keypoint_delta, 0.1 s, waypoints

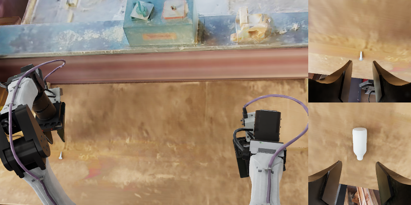R 92 1023 399, -4 91 40, 99 0 10, 60. L -505 1039 549, -3 100 -5, 100 3 7, 36. Camera 1089, -16 84 52, 98 18 0

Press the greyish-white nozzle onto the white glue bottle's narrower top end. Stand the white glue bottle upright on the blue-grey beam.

R499500499493500501502501501 L500501496497499491506499492
